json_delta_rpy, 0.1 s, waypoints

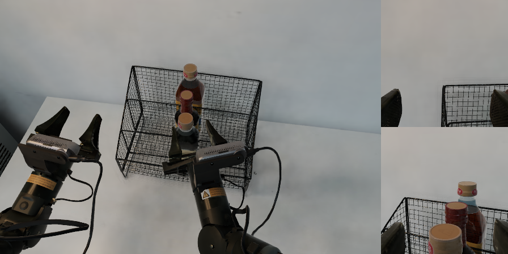R 363 21 301, 93 37 8, 37 -93 1, 65. L 347 247 321, 98 -13 12, -14 -99 0, 65. Camera 23 -25 781, 58 8 -81, 14 -99 0

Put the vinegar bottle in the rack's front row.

{"right": {"position": {"x": -11.3, "y": -12.3, "z": -8.2}, "rotation": {"roll": -2.0, "pitch": 2.1, "yaw": 0.0}, "grip": 0.66}, "left": {"position": {"x": 0.1, "y": 0.0, "z": 0.0}, "rotation": {"roll": 0.5, "pitch": -0.6, "yaw": -0.1}, "grip": 0.66}}
